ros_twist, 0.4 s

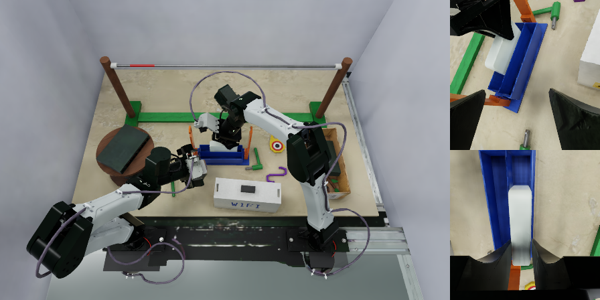R 334 -5 73, -3 39 -92, 100 -1 -4, 24. L 243 91 99, 49 -79 -37, -84 -31 -45, 87. Camera -171 11 957, 48 -1 -88, 0 -100 1

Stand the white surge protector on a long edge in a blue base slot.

right_twist: {linear: {x: 0.000, y: 0.001, z: 0.000}, angular: {x: 0.00, y: 0.00, z: 0.00}}
right_gripper: {position: 0.000}
left_twist: {linear: {x: 0.000, y: 0.000, z: 0.000}, angular: {x: 0.00, y: 0.00, z: 0.00}}
left_gripper: {position: 0.088}
